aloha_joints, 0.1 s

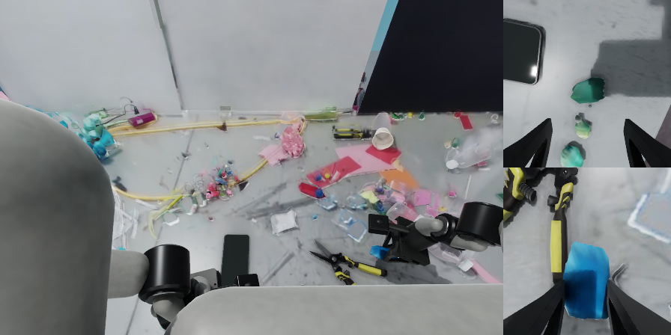R joints 7 89 -24 -129 10 27 -37, 342 -290 61, 7 25 -97, 95 -30 -1, 34. L joints -42 68 -98 -133 18 51 -2, 206 139 95, 3 -16 -99, -98 -17 0, 59. Torso joints 686. Base. Camera 64 60 676, 69 0 -72, -1 -100 0
[-0.732, 1.182, -1.719, -2.327, 0.309, 0.888, -0.031, 0.65, 0.125, 1.558, -0.410, -2.245, 0.183, 0.476, -0.649, 0.38, 0.686, 0.000, 0.000, 0.000]

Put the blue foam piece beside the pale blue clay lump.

[-0.732, 1.182, -1.719, -2.327, 0.309, 0.888, -0.031, 0.67, 0.147, 1.689, -0.461, -2.266, 0.269, 0.390, -0.522, 0.32, 0.686, 0.000, 0.000, 0.000]
